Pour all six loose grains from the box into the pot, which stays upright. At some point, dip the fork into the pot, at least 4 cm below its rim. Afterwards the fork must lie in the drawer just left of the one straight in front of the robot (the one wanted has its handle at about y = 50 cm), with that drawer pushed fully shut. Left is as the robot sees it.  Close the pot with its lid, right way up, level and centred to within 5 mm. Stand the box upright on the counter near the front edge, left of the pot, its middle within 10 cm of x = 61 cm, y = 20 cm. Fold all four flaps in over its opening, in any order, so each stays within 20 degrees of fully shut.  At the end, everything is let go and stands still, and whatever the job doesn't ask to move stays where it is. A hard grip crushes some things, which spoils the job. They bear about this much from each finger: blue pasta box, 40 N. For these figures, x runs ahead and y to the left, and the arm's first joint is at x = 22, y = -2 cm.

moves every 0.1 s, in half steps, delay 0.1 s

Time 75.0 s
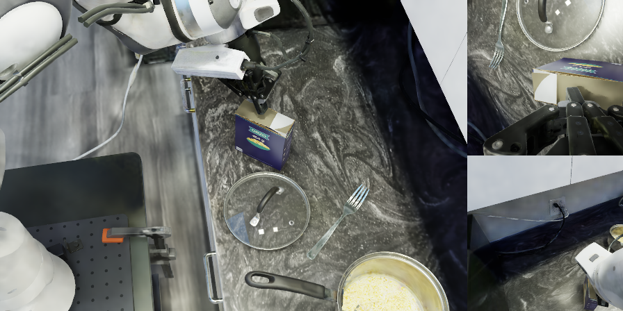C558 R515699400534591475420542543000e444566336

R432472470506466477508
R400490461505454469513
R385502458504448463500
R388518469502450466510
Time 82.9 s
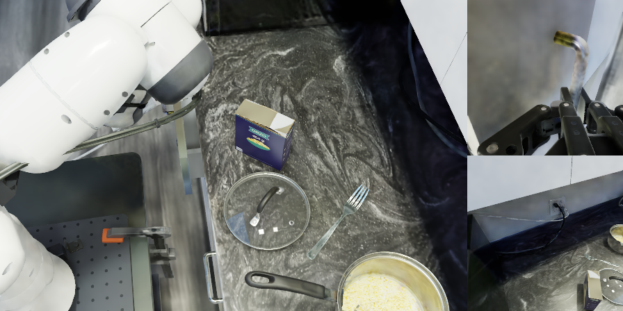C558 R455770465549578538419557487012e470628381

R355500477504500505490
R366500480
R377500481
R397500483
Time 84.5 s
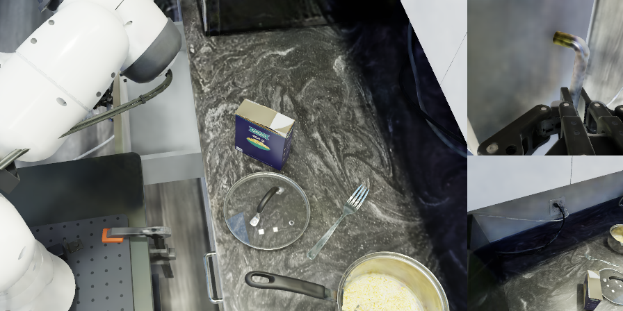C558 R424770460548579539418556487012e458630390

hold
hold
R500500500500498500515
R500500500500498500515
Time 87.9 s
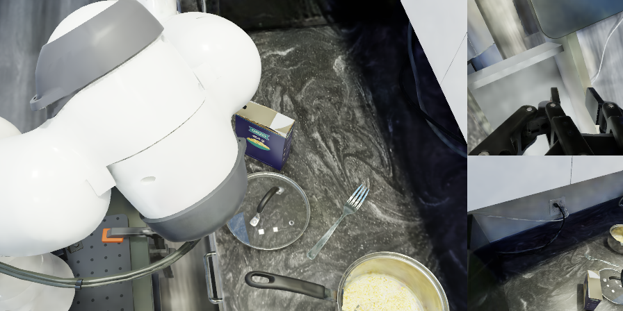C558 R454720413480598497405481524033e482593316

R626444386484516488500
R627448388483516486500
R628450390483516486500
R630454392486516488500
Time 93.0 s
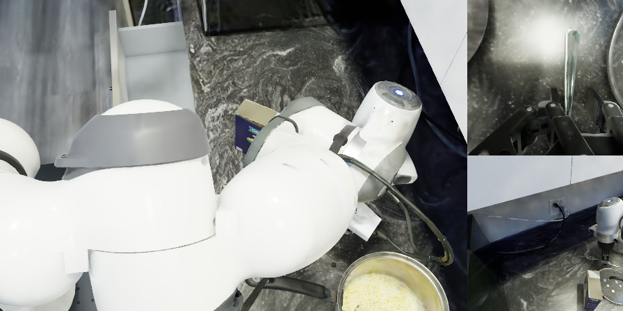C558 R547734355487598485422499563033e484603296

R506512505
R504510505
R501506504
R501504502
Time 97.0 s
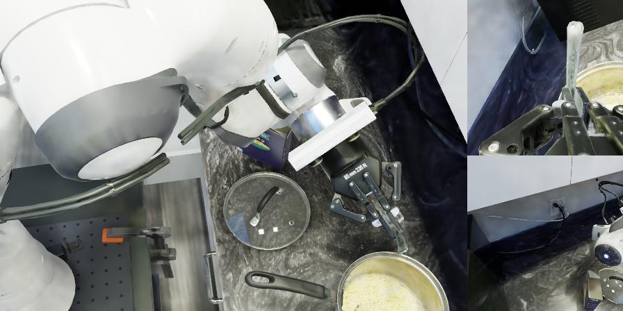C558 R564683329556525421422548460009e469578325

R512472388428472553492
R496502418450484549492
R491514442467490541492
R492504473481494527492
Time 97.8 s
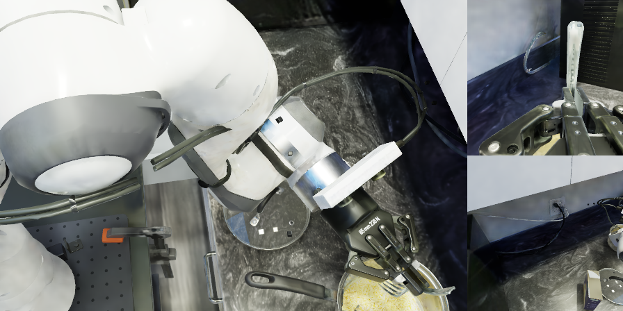C558 R567683310562513423422504438009e467577322

R499482502497498503492
R496482501
R496486501
R496492501
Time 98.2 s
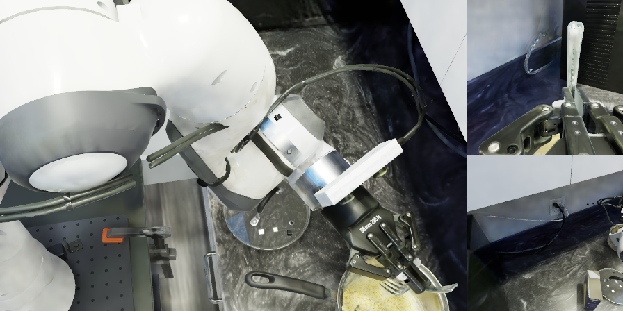C558 R568682310563513423423502437009e466576322

R496498501
hold
hold
hold
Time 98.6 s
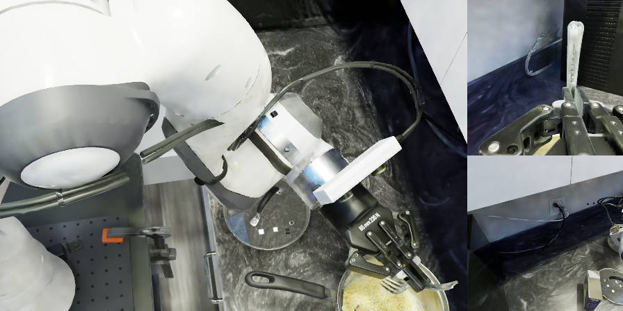C558 R567681310563513424423502436009e465576322

hold
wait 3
R500518500501500502492
R498534501501498502492
R499558502501496504492
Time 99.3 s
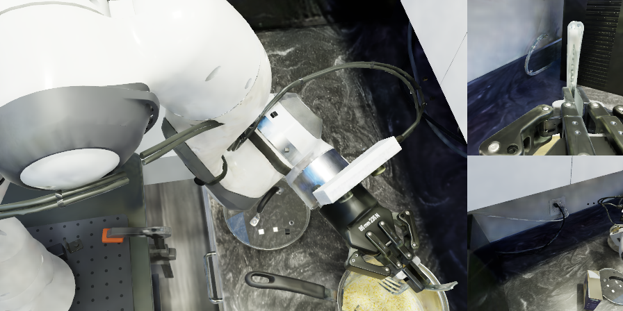C558 R567681310563513424423502436009e466576322

R499576502501494504492
R503586503501492502492
R505588503502492499492
R507580504501492498492
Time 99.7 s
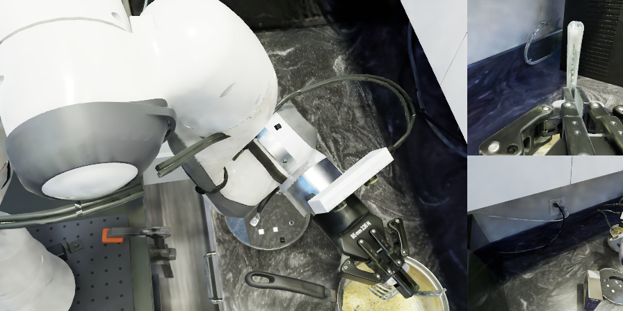C558 R565690310564516425424499435009e469579321

R510568505501492496492
R515544508500494494492
R517524507498496494492
R517510507498498492492
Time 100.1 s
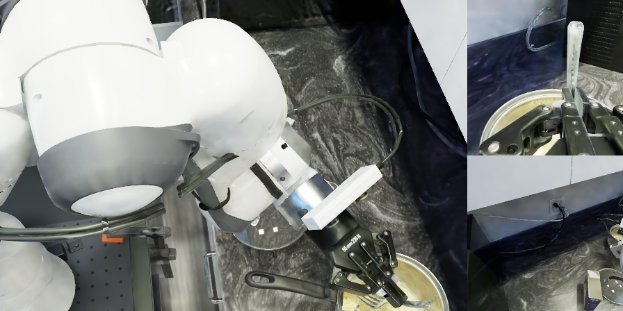C558 R564699310566519427426498433009e474583320

R519504507498498492492
R516504506498498492492
R516504506498498492492
R514506504498498492492
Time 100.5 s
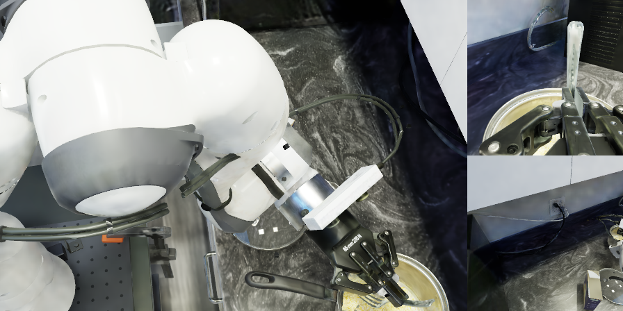C558 R565700310566518427426499433009e474584321

R509506503
R504504501
hold
hold
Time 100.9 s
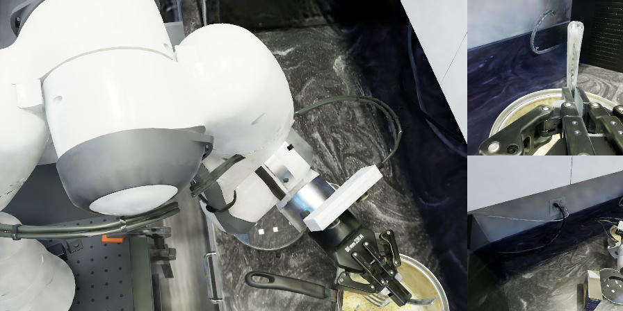C558 R566701311567516428427500432009e476585322

R499496498
R498496501
R498496499
R498496499
R498496499
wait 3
R498474499501502502492
R498452499
R496420499501506504492
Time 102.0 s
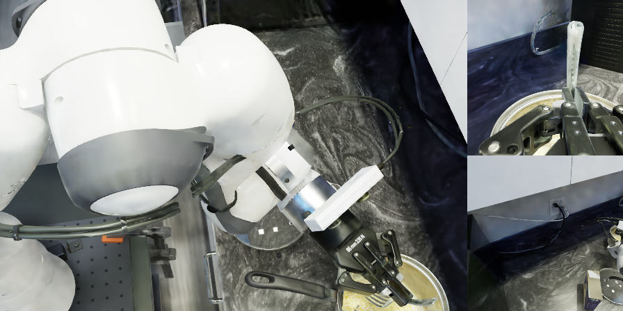C558 R567699311567515428427501432009e475585322

R492400500500508506492
R484388515502502512492
R477384526501496516492
R457406565497478526492
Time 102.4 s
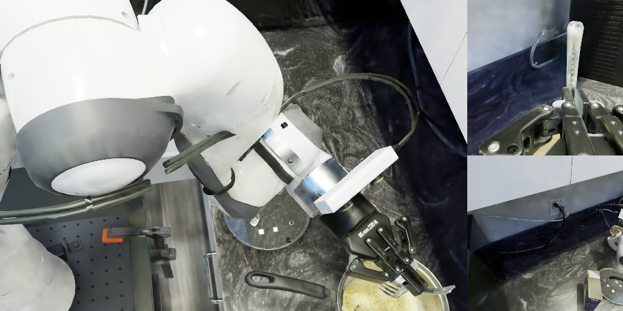C558 R569686312566515426425501434009e468578323

R438428600493462533492
R416454628489448541492
R398470640484440544492
R384480642480436544492
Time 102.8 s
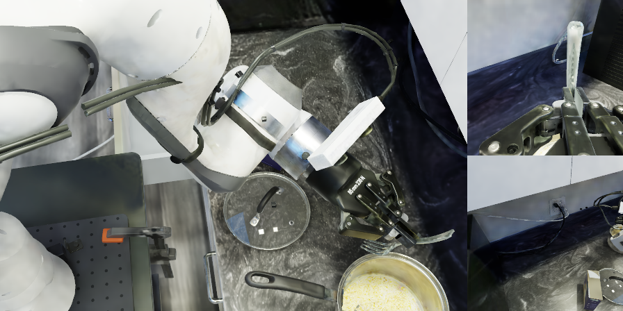C558 R564676328576524440440490421009e452568326

R377484640475434541492
R371490633472434540492
R370496629470432538492
R369502626469432536492
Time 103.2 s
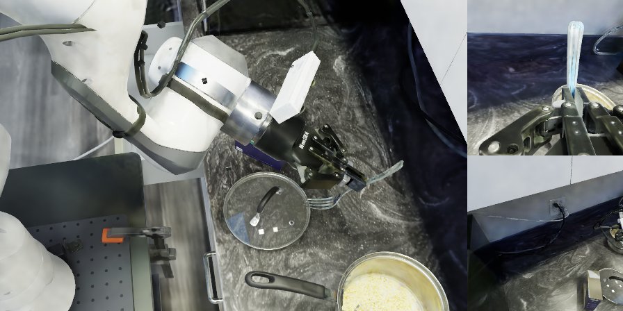C558 R548677351586537464473473408009e432561330

R368504622469432535492
R366510618468434533492
R364514617468434531492
R363522615469436530492
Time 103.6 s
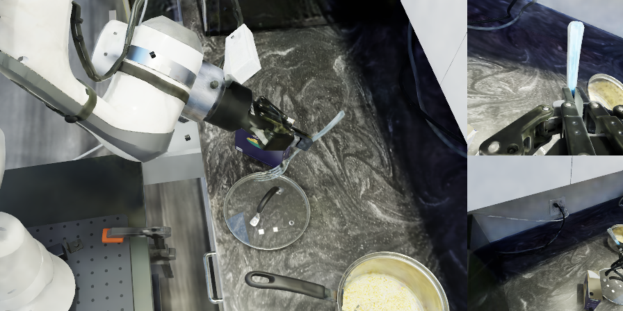C558 R529679371586550489512459410009e416560332

R363528615470438532492
R367540613472440532492
R372548614473442533492
R375562613475444535492
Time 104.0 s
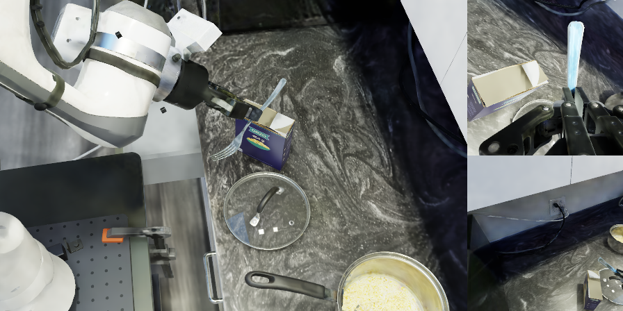C558 R509685389577563507546452426009e408560332

R378574614476446539492
R383592617477450542492
R387604622480452544492
R396612626482456545492
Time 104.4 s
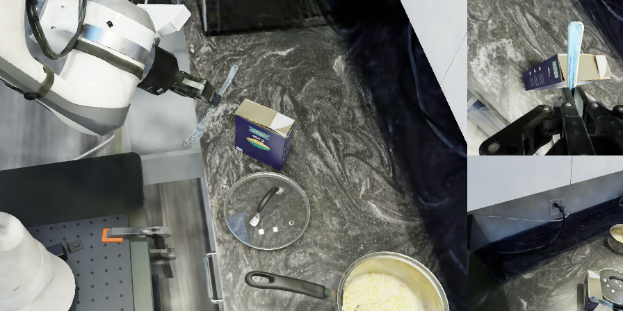C558 R491694403564576516570452447009e412560333

R404618623485460546492
R413622618487466546492
R419626612489470545492
R420632610489472545492
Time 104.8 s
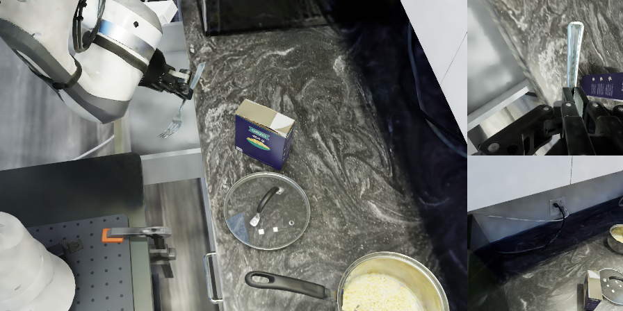C558 R478708417545587520586463465009e433563338

R422636607488474543492
R426644606488476543492
R427650604489478545492
R432658598490482543492
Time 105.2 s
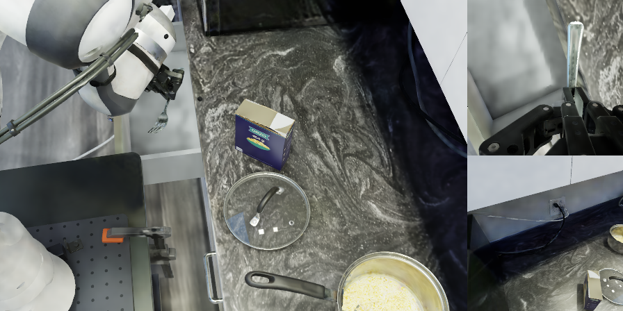C558 R467724429527594519595477478009e457575347

R436662593491484540492
R450654578493488533492
R461642564495490526492
R473628550498494520492
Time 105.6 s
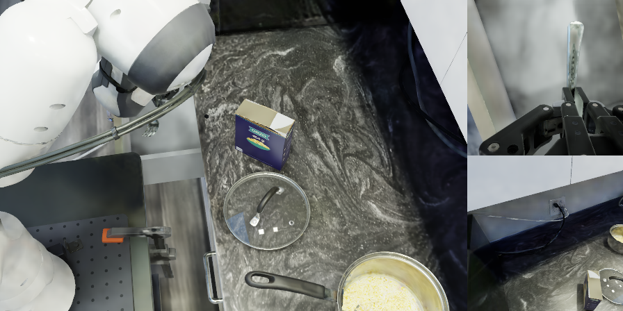C558 R459744439510598516599493485009e473595357

R481618541498494513492
R488608537500494508492
R493604531502494506492
R494590529504496505492
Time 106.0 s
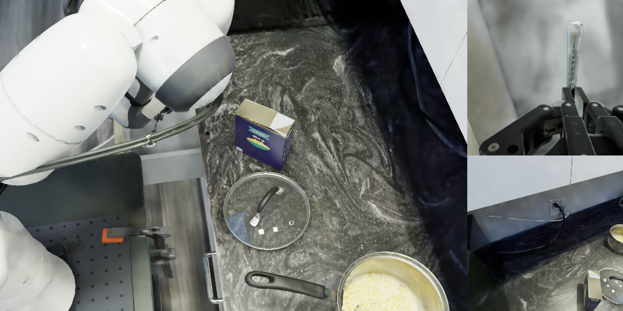C558 R456761441504599513599498487009e478610364

R495576526506498505492
R493562525506500505492
R493550525506500505492
R490544524506500505492
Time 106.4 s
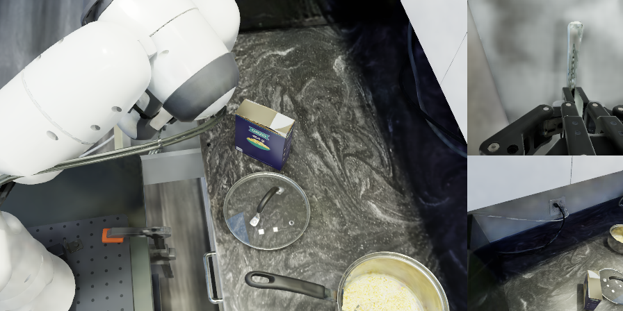C558 R457771442504599513599498488009e480619368

R490542524506500505492
R490530522506500505492
R491522519506500505492
R491512519506502505492
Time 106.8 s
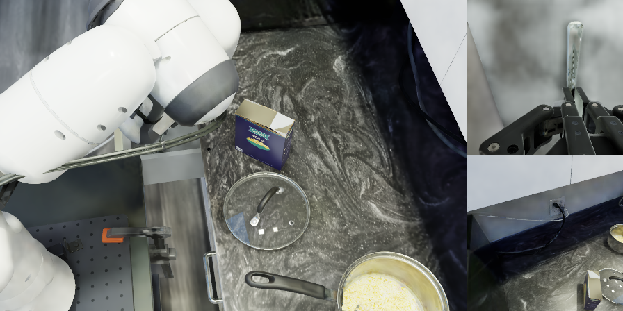C558 R457776442504599513599498489009e480623369

R491508517506502505492
R491506517506500505492
R491506517506500505492
R491506513
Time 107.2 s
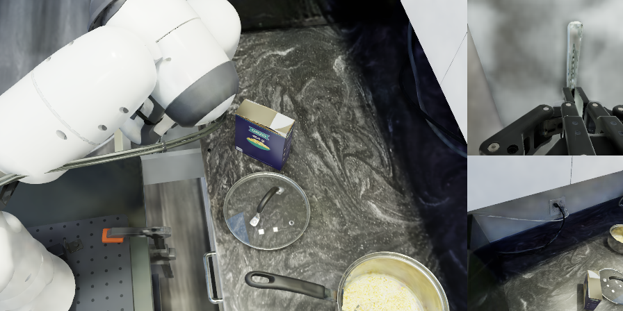C558 R456777443503599514599498488009e480624369

R494506508
R497504505
hold
hold
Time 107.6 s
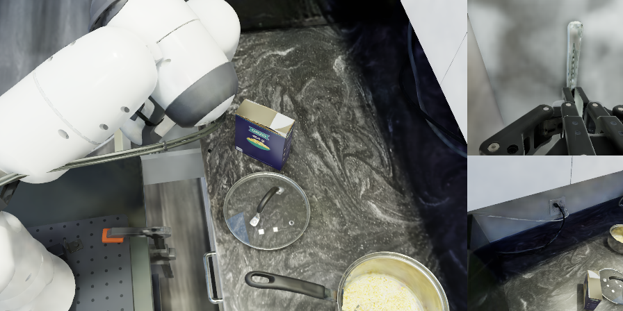C558 R456778445502599515599500488009e480626370

hold
hold
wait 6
R501498498500500500518
R501498498500500500518
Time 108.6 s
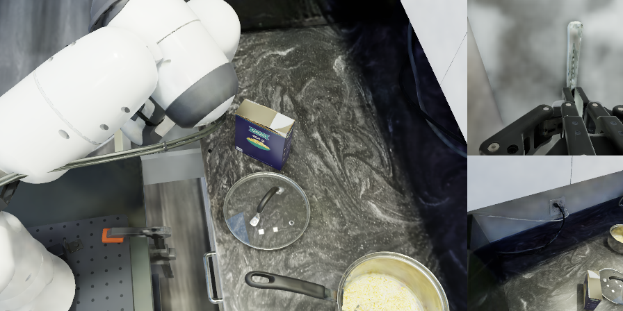C558 R456778445502599515599500488009e480626370

R501498498500500500518
R501498498500500500509
hold
hold
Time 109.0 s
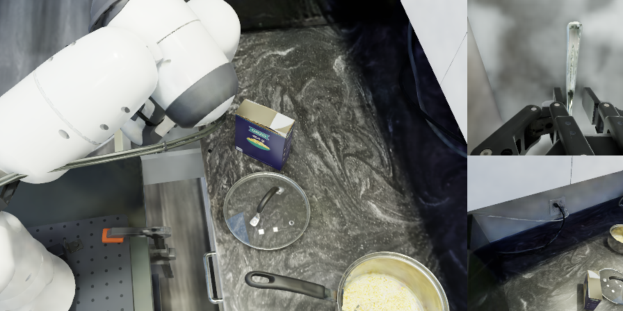C558 R456778445502599515599500488027e480625370

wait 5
R499476498
R499456498
R501426498502504501500
R498404494505506503500
R500394492514520506491
R502392485523530508491
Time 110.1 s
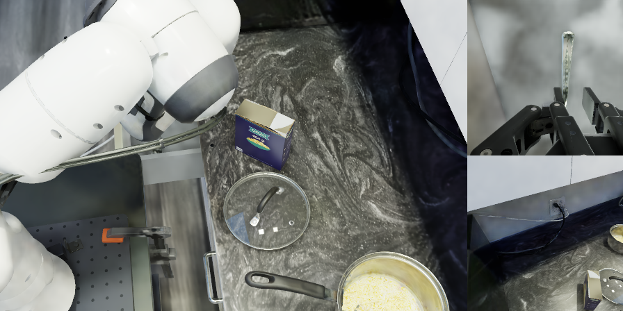C558 R456769447501598519599502487026e480620368

R499402482528536508487
R494412479528538510494
R478410482531542512488
R462406486533544513493
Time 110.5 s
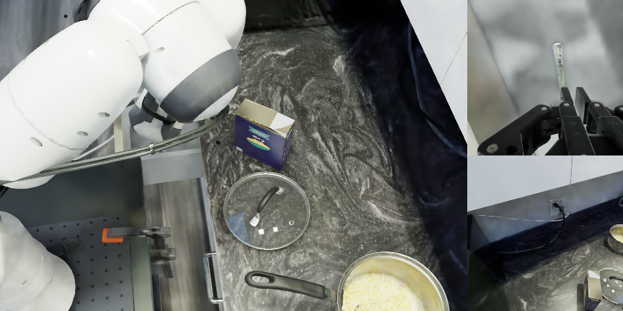C558 R456756445501594533595509471011e481610360

R431398485531546512491
R407392484528546508500
R383404479520544502500
R370416477512542498500
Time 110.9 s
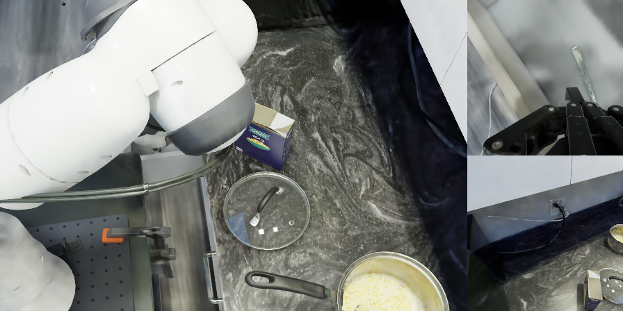C558 R445743443501588547586523455000e485607349

R386458474505548490500
R408490473502554485500
R444536473498564480500
R464564479496568478500
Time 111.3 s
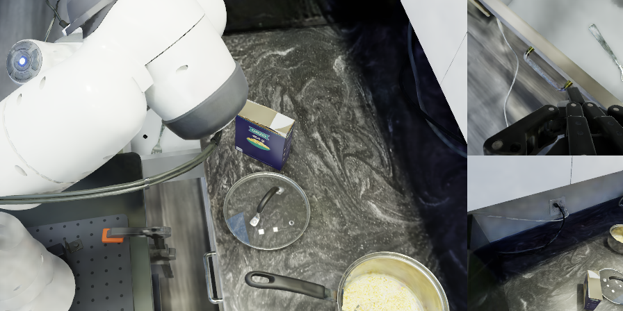C558 R426738438514587548574523437000e482604352

R481584487496568478500
R493600490494566481500
R501598496493558483500
R506590500494550487500
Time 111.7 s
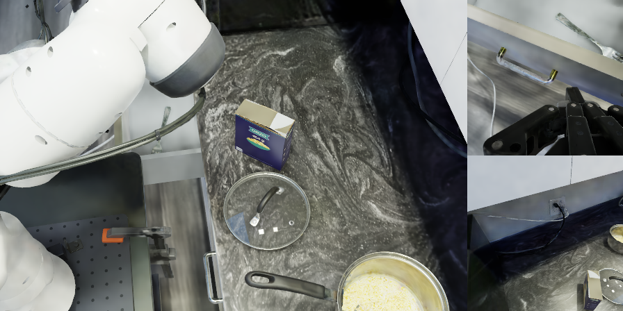C558 R423748433538584539553515416000e475609368

R506564505494534494500
R504540507495522497500
R506522506495514497500
R506510506497510497500
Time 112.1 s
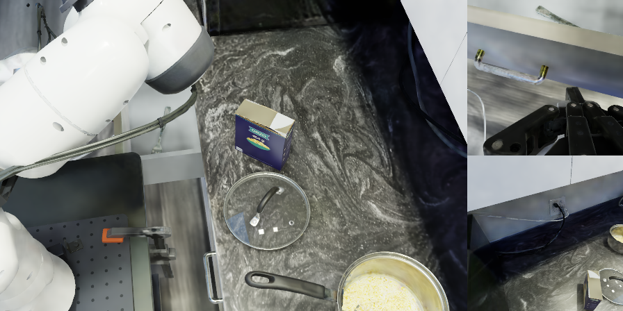C558 R423756433545583532541512410000e472618377

R506506505497508497500
R499504504498506499500
R495502506
R493500504
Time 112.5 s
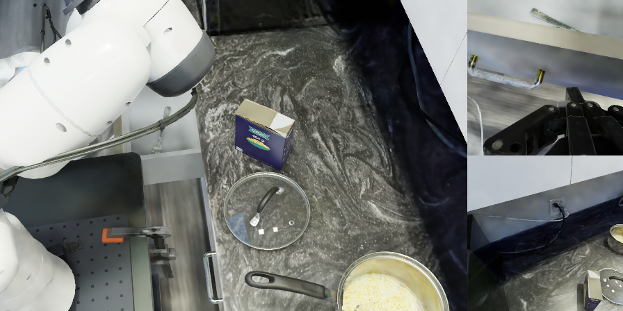C558 R424758433547583529537511408000e472620377

R495498504
hold
hold
hold
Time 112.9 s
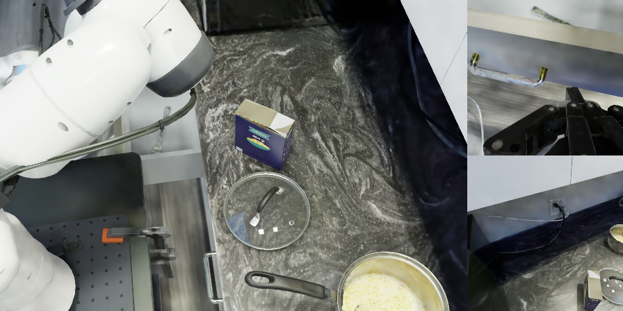C558 R423758434548583528537510408000e472621378

hold
R513498500
R526498503
R539500505
R552500505
R571500508
R585498510
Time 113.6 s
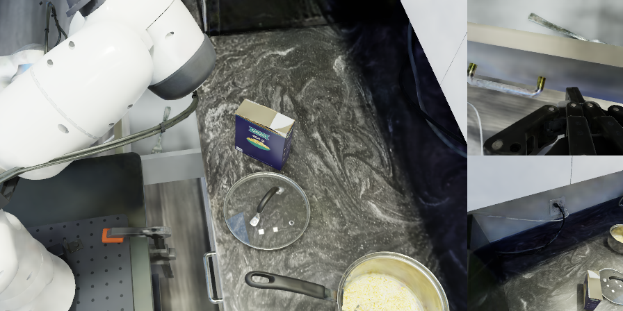C558 R428758434549583527535510407000e473621376

R605496514502492501500
R629494519501492498500
R651492523503494495500
R664490523502494493500
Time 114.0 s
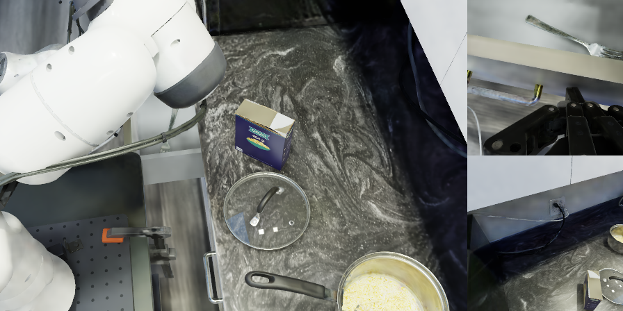C558 R437759436546584527535510407000e476619372

R664488523503494495500
R659488523503494495500
R637488519503494495500
R620488516503492495500
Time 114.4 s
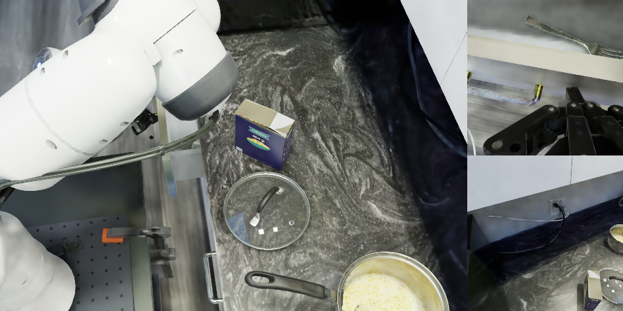C558 R457759439547584527534511407000e480615365

R591488512501492496500
R567488509501492498500
R554488507501492498500
R547488504501492498500
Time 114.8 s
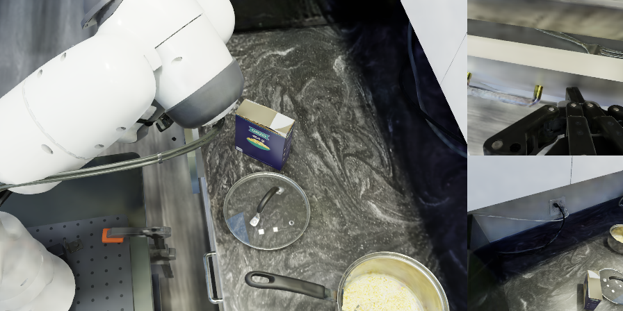C558 R469759441548584527534510406000e482614362

R549488504501492498500
R554488505501492498500
R558488505501492498500
R562488506501492498500
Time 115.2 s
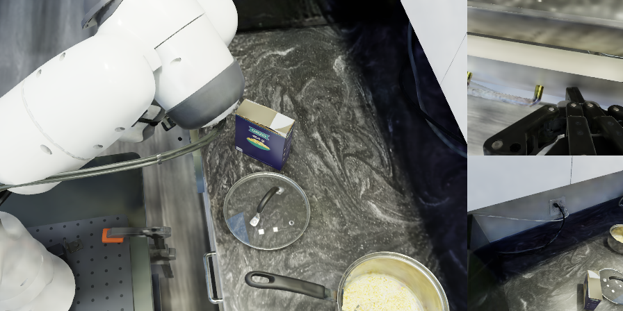C558 R472759441548584527534510407000e482614361

R554488505501492498500
R544488501501492498500
R534488500501492498500
R527488500501492498500
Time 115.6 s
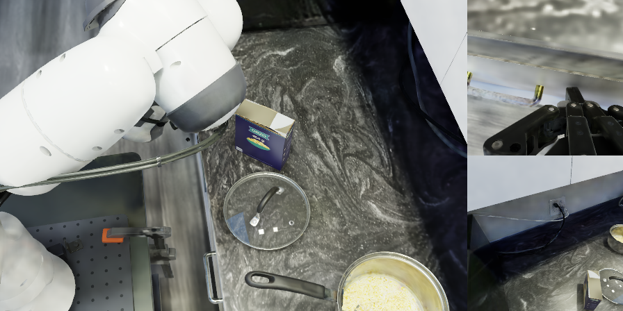C558 R476759442548584527534510407000e482614360

R525488499501492498500
R525488499501492498500
R523488499501494498500
R520488498
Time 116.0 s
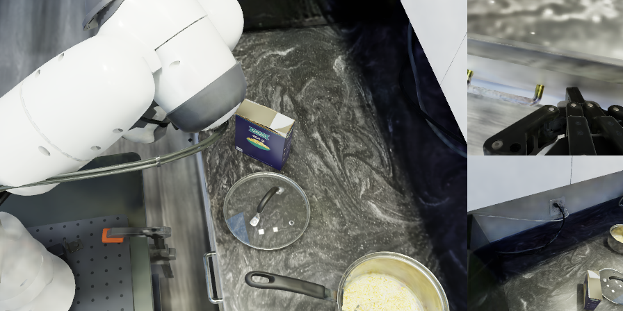C558 R476759442547584528536511407000e482613360

R516490499
R516490499
R516492499
R516492499
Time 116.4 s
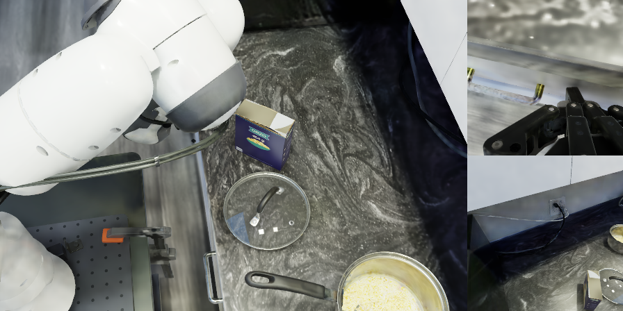C558 R477759442546584529538511408000e482612360

R516492499
R516492499
R516492499
R516492499
R516492499
R516492499
R503486497
R488482493
R469476488
R449470484502504499500
R435458459506512519514
R423450433508518541512
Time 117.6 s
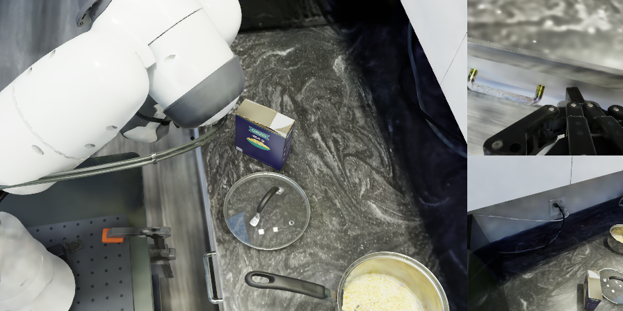C558 R476756442547583530538511408002e482610358

R427442403513530563522
R439432383516540574513
R456426375521552577521
R461424378523560575513
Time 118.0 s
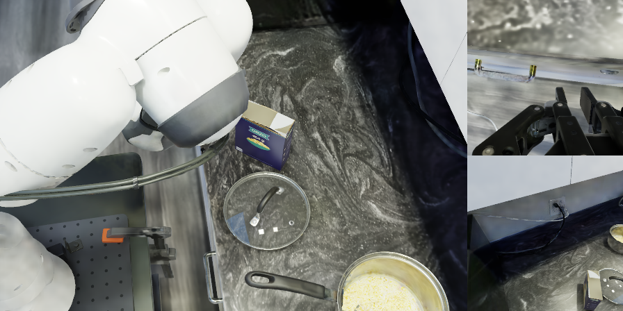C558 R472747431527591532522527406024e483601345

R467426393522568566516
R472426408522574560510
R481428424522580552511
R489430436522582544505
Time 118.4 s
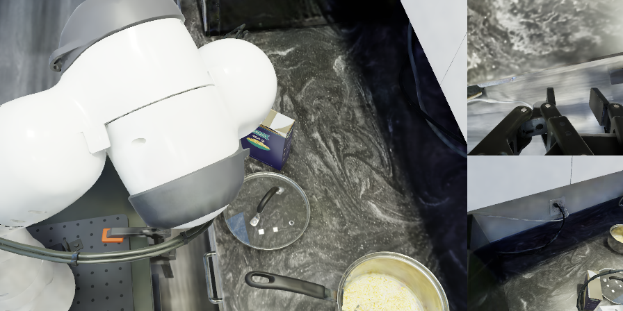C558 R474737414510592538481539410042e483595321

R502430443521586535506
R513432448520590532500
R529430450518600526500
R543432447517606522500
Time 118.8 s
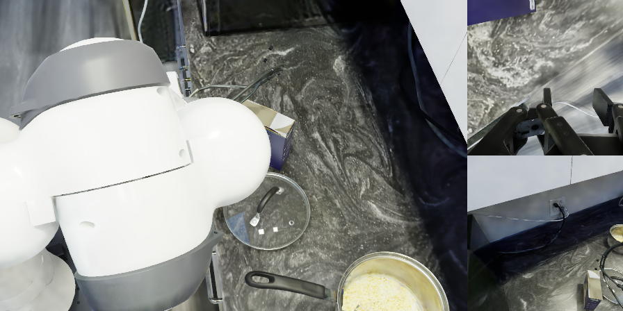C558 R480728403512590542439540432048e478592301

R554432444515614521500
R561434440512616519500
R570436429511618524500
R576438419513618528500
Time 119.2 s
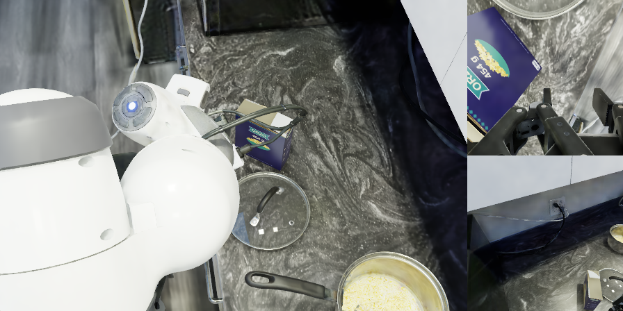C558 R491719393527588538409536478048e467588287

R582446400514614533500
R587454388518608538500
R580466390520588540500
R570472401524568539500e435478478
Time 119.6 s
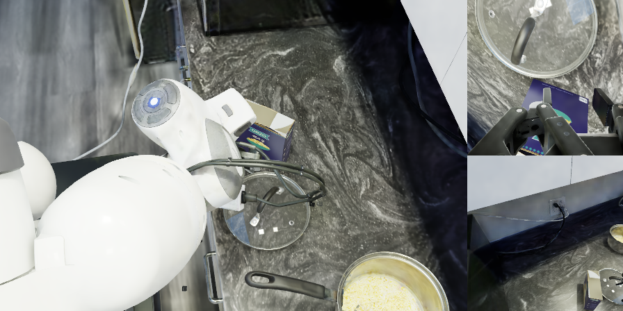C558 R505713376530592527408521533048e454582280

R556478431521544529500e455494474
R542484454519526521500
R523486485514514512500
R509488510512506507500
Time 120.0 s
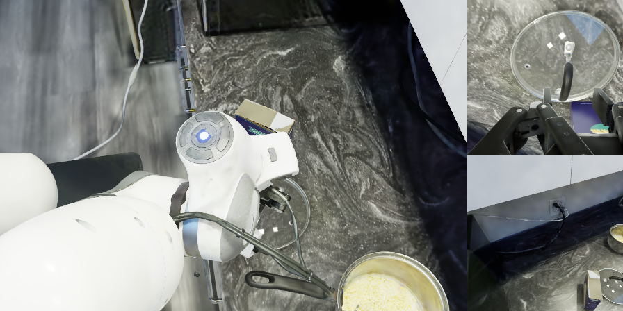C558 R514712360523594526417505556048e446580276

R503486524512502505500
R500488529509500503500
R500488529509500503500
R500488529509500503500
